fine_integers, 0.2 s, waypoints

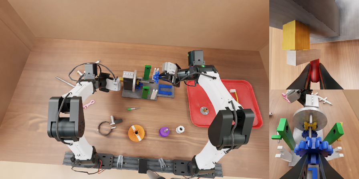R 419 -65 173, 15 79 -59, 99 -8 15, 18. L 431 193 59, 49 -52 -70, -81 2 -58, 14. Camera 36 57 868, 40 1 -92, 7 -100 2
41897,-6510,17297,-17149,-17087,-10139,1762,43095,19278,5926,-18049,22095,-11887,1410

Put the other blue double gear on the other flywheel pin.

41620,-4009,16235,-16079,-16368,-10171,262,43146,19294,5972,-18012,22282,-11808,976
